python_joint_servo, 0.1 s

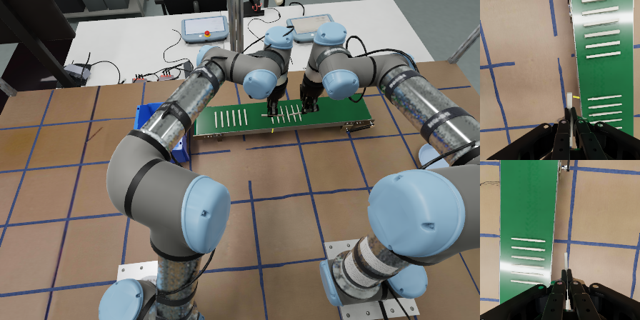R joints 91 -79 93 -107 -91 87, 570 -231 222, 1 0 -100, -99 -10 -1, 4. L joints -120 -124 -63 -83 91 -114, 569 -101 224, 0 1 -100, 100 -10 0, 6. Camera 9 54 946, 46 -3 -89, -10 -100 -2
right.servo_j([1.593, -1.375, 1.630, -1.865, -1.580, 1.512])
right.gripper.move(0.004)
left.servo_j([-2.098, -2.164, -1.102, -1.446, 1.580, -1.988])
left.gripper.move(0.006)

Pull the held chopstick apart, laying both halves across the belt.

right.servo_j([1.577, -1.334, 1.625, -1.903, -1.573, 1.301])
right.gripper.move(0.000)
left.servo_j([-2.078, -2.194, -1.093, -1.427, 1.580, -1.772])
left.gripper.move(0.000)
